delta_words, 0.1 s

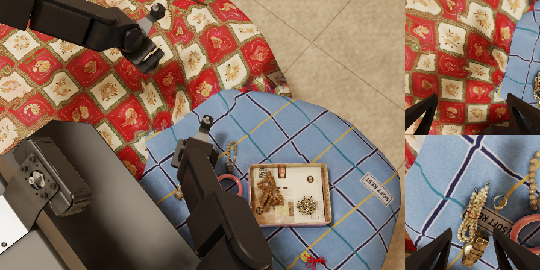R -23 1229 341, -7 99 14, 95 11 -29, 53. L -148 1077 568, 14 98 14, 73 -1 -69, 89. Camera 1285, 0 95 32, 100 0 0

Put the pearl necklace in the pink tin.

R left 1 down 3 tipleft 1 close 1 L right 0 open 1
